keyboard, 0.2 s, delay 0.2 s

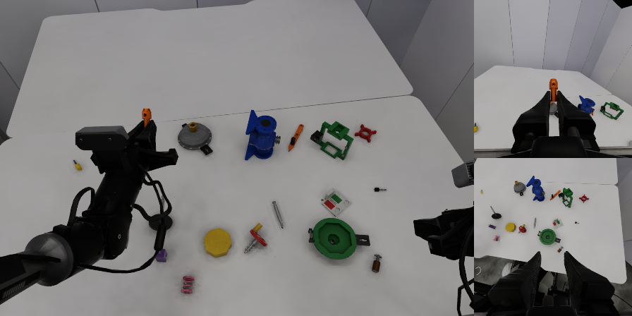R 277 422 206, -23 82 52, 95 8 29, 39. L -161 443 401, 13 9 99, 98 -17 -11, 9. Camera 688, 0 80 60, 100 0 0

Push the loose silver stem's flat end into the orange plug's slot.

R> a17 f7 w22 k4 l1 x1 L> x9
